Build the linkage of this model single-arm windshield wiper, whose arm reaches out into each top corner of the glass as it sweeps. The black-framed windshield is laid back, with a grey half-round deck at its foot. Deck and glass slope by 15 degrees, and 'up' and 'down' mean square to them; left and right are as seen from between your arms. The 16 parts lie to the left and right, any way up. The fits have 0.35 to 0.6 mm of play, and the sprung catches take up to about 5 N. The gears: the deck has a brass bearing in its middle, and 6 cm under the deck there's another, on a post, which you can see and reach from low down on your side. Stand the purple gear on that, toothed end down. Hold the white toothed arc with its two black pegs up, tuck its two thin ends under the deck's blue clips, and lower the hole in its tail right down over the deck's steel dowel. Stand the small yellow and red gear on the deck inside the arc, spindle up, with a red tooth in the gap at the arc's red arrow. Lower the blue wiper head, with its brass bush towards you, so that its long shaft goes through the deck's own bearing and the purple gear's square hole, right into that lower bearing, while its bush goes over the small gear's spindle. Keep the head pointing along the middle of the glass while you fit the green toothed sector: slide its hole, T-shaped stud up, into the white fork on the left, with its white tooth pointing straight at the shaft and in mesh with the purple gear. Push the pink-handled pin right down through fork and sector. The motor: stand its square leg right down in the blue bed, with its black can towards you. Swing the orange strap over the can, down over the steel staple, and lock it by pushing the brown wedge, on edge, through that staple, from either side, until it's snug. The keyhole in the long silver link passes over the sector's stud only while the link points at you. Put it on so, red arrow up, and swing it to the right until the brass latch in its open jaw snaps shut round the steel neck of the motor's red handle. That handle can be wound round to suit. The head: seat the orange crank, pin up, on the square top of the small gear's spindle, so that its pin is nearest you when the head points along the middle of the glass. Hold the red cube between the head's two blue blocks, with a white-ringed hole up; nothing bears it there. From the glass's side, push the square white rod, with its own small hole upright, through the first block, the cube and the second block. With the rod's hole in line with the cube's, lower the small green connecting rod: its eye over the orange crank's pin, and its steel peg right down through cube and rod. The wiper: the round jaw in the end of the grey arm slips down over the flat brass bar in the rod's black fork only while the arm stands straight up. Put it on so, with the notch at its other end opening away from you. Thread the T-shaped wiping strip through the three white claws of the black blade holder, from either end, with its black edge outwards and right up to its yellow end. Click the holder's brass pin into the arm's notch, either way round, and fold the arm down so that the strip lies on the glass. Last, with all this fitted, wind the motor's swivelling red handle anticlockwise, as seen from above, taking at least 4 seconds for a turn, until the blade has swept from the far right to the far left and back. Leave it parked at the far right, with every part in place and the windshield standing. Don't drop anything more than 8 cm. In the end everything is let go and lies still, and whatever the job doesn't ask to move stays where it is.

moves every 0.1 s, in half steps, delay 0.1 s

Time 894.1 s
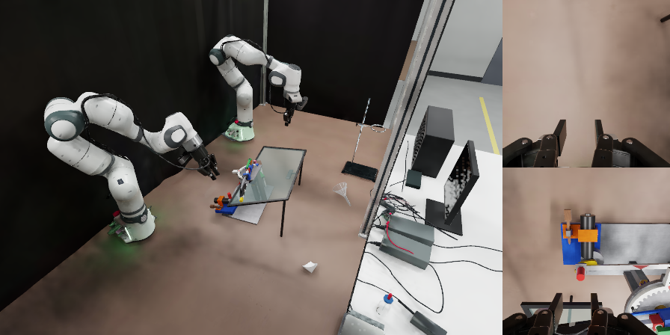C536 R458718525550585483533500594035e335614478 L558711649497600503454501411035e459615707

hold
hold
hold
hold
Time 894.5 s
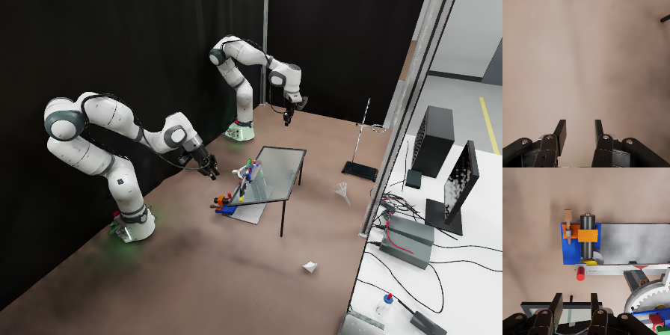C536 R458718525550585483533500594035e335614478 L558711649497600503454501411035e459615707

hold
hold
hold
hold
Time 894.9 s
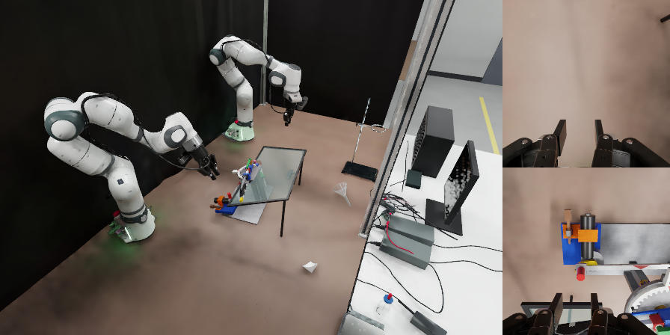C536 R458718525550585483533500594035e335614478 L558711649497600503454501411035e459615707

done
